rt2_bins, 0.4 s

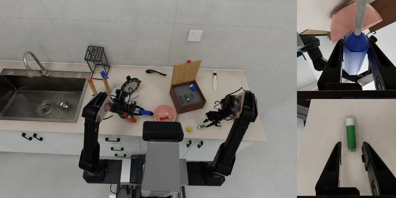R 281 -338 42, -15 55 -82, 97 24 -1, 27. L 328 86 98, 8 -84 -54, 88 -19 43, 29. Camera -172 47 1051, 53 0 -85, 2 -100 2

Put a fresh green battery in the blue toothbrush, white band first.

0 131 122 127 160 132 143 186 128 128 128 128 128 128 255
